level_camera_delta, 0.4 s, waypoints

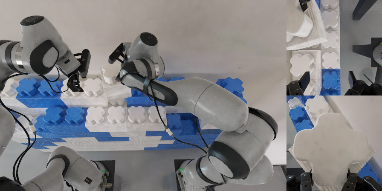R -110 706 538, -40 89 20, 48 2 88, 57. L -284 649 441, 13 99 1, 1 1 -100, 78. Camera 2019, 2 86 51, 100 -2 0

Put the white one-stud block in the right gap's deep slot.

R583512426503452502460 L635502504499500499501
